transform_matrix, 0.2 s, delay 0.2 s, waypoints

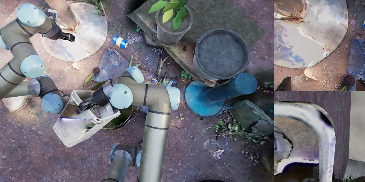R 73 58 470, -76 51 -40, -38 15 91, 13. L 349 380 390, 19 18 -97, 35 -93 -11, 87. Camera 152 -204 1180, 17 12 -98, 49 -87 -2
right matrix: -0.529 -0.382 -0.758 0.073 -0.845 0.154 0.513 0.058 -0.079 0.911 -0.404 0.470; gripper: 0.013
left matrix: 0.917 0.351 0.188 0.349 0.319 -0.930 0.181 0.380 0.239 -0.106 -0.965 0.390; gripper: 0.087

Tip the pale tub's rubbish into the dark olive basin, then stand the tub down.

right matrix: -0.489 -0.317 -0.812 0.065 -0.869 0.100 0.484 0.061 -0.073 0.943 -0.325 0.459; gripper: 0.000
left matrix: 0.918 0.346 0.192 0.349 0.314 -0.932 0.180 0.380 0.241 -0.105 -0.965 0.390
